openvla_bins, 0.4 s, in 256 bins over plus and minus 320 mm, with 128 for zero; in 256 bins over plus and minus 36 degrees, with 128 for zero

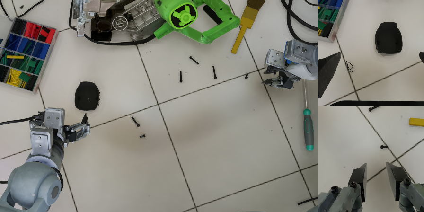R 287 -76 1289, -36 12 92, 25 -94 22, 28. L -238 17 1224, 5 -49 87, 100 7 -1, 101. Camera 1330, 0 -23 -97

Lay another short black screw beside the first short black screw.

74 153 137 124 86 91 74 128 128 128 128 128 128 255
